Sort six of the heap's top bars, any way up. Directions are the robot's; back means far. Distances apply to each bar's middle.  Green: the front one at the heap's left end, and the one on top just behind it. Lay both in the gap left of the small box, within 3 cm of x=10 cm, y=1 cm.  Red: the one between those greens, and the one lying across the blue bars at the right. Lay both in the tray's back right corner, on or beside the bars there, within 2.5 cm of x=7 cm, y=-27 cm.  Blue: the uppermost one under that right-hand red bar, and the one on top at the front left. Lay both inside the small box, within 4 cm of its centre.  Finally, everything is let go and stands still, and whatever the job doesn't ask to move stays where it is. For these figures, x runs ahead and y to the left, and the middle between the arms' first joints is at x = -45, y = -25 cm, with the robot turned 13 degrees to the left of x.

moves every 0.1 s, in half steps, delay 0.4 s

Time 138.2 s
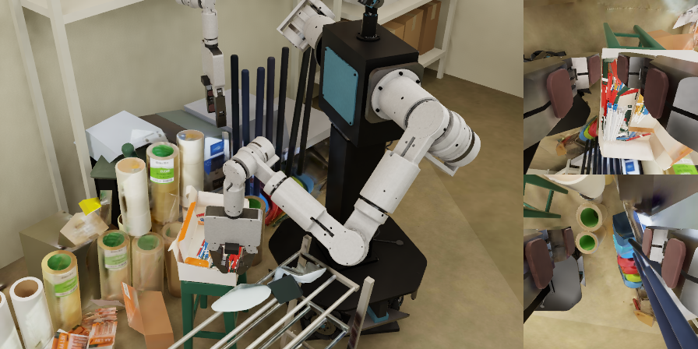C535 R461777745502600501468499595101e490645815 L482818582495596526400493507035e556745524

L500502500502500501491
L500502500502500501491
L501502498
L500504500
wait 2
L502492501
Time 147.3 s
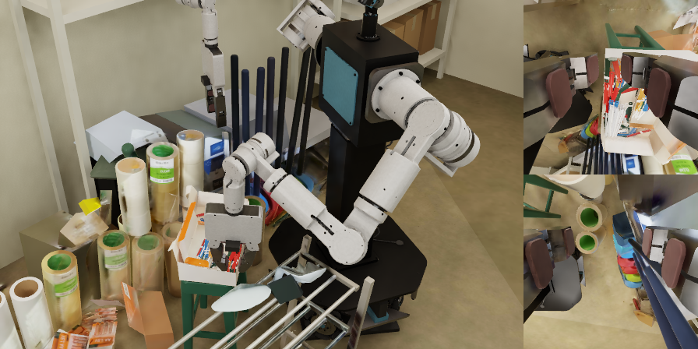C535 R461777745502600501468499595101e490645815 L483814581496596527400494507043e555743523

hold
L500500500500500500506
hold
hold
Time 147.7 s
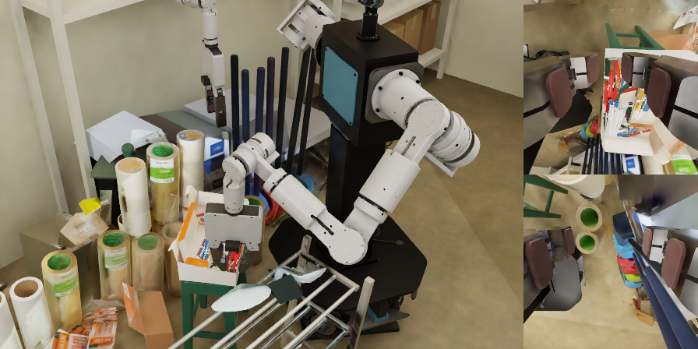C535 R461777745502600501468499595101e490645815 L483814581496596527400494507038e555743523

L500500500500500500507
hold
hold
L500500500500500500507
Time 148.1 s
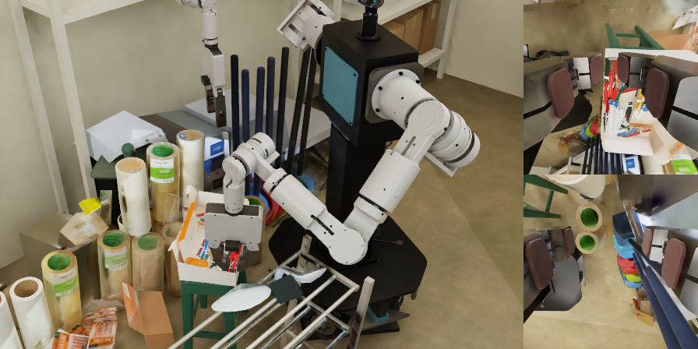C535 R461777745502600501468499595101e490645815 L483814581496596527400494507037e555743523

hold
hold
L500500500500500500506
hold
